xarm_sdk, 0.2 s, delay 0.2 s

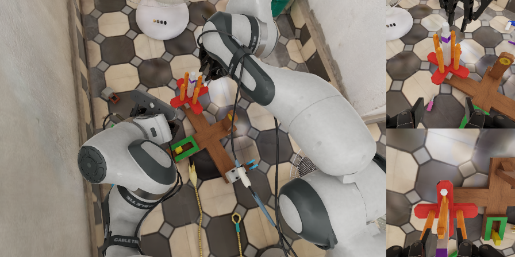R 715 -79 248, -6 25 -97, -96 -29 -1, 38. L 565 91 299, 47 -44 -77, -67 -74 1, 60. Camera 308 115 1003, 27 -14 -95, -21 -97 8
right.set_servo_cartesian([714.7, -78.5, 248.0, -179.1, 14.7, -72.8])
right.set_gripper_position(361)
left.set_servo_cartesian([564.5, 90.8, 299.1, 179.6, -39.9, -42.2])
left.set_gripper_position(571)

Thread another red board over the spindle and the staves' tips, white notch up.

right.set_servo_cartesian([666.4, -125.1, 271.4, -179.7, 13.8, -77.8])
right.set_gripper_position(594)
left.set_servo_cartesian([564.6, 125.8, 341.0, 179.6, -47.3, -47.5])
left.set_gripper_position(572)
